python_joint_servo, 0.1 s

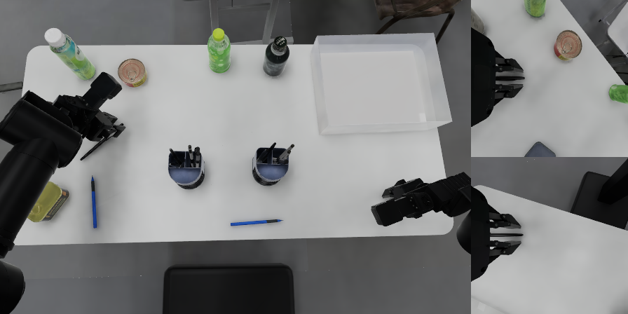R joints -23 -69 54 -88 23 -2 60, 353 -441 21, 0 0 -100, 95 33 0, 29. L joints -57 32 -71 -46 26 39 -42, 583 300 30, 23 -24 -94, -74 -67 -1, 29. Camera 302 6 847, 22 -4 -98, -4 -100 3
right.servo_j([-0.401, -1.197, 0.935, -1.535, 0.397, -0.033, 1.055])
right.gripper.move(0.029)
left.servo_j([-0.988, 0.555, -1.233, -0.804, 0.450, 0.677, -0.728])
left.gripper.move(0.029)

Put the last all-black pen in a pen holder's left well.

right.servo_j([-0.402, -1.185, 0.939, -1.521, 0.404, -0.036, 1.050])
right.gripper.move(0.010)
left.servo_j([-0.979, 0.525, -1.237, -0.740, 0.442, 0.635, -0.730])
left.gripper.move(0.010)
